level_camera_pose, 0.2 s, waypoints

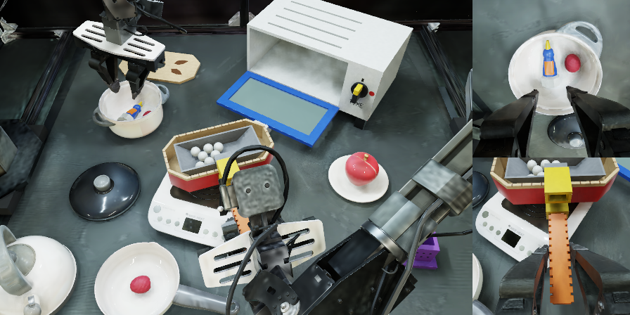R -2 485 282, -24 53 81, 96 0 29, 21. L -214 477 550, -9 100 3, 93 10 -37, 29. Camera 559, -2 77 63, 100 2 0
R500621320476553581596500529021 L447619387491600503593510463029

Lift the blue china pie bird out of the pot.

R499620318470553580594501534000
